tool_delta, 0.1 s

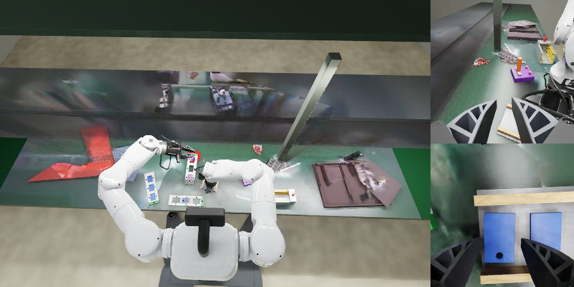R -34 1358 490, -9 100 3, 30 0 95, 45. L -133 1141 611, 89 45 7, 11 -6 -99, 27. Camera 1377, 0 86 51, 100 1 0

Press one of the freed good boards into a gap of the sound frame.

R500499501501499499471 L500500500500500500499
